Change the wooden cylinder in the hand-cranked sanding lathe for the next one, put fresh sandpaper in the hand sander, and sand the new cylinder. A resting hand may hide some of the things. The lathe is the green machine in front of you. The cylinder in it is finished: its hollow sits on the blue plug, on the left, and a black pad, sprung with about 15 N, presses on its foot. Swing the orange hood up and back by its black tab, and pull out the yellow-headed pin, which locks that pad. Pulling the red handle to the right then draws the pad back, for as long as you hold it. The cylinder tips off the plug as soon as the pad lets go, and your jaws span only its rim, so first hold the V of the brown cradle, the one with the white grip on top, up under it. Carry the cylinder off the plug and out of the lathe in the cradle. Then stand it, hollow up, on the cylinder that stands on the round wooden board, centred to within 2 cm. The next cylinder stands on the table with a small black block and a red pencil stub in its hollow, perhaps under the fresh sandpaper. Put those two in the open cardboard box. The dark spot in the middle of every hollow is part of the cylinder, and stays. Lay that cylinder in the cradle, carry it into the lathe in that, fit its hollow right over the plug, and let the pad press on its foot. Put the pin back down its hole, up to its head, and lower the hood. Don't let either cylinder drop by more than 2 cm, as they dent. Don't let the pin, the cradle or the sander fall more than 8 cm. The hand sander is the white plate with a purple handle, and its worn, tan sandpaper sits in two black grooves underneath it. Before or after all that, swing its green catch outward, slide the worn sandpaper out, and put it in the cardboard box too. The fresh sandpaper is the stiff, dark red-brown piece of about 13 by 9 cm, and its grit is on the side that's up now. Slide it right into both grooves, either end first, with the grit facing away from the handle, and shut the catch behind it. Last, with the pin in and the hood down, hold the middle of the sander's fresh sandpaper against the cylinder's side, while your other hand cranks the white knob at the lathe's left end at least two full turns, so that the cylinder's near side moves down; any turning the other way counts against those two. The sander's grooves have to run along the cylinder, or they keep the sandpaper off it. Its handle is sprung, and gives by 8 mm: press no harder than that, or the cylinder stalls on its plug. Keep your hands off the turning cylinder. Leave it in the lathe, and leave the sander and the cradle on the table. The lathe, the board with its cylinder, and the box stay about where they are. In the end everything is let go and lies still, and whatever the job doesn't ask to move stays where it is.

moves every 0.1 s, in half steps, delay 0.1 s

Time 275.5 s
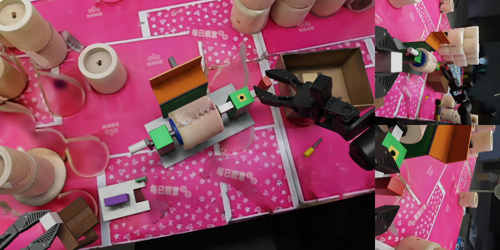C576 R552713336431547555562500579056e638658226 L422684239574532559563500422032e394611154

L458544488
L470550489
L475552494500496500490
L479550495
L485534494
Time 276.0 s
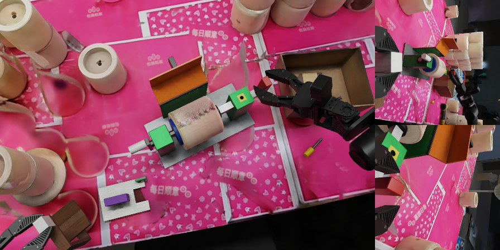C576 R552713336431547555562500579056e638658226 L414694237572531562565500424032e391619158

L493528496
L496528499
L498528500
L496522499
L496518501
